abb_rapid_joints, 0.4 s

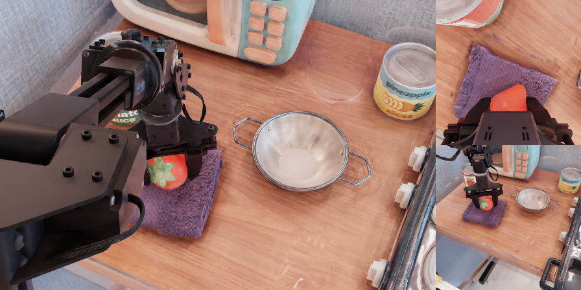R joints 16 16 22 -1 50 -19, 295 81 36, 1 0 -100, 56 -83 0, 37. Camera -3 -115 599, 50 24 -83, 43 -90 0
MoveAbsJ [15.9,15.5,22.2,-0.7,50.0,-18.5], vmax, fine, tool0;
g_MoveTo 37.0;

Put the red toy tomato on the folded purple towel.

MoveAbsJ [16.2,16.0,22.9,-0.8,49.4,-18.6], vmax, fine, tool0;
g_MoveTo 51.6;
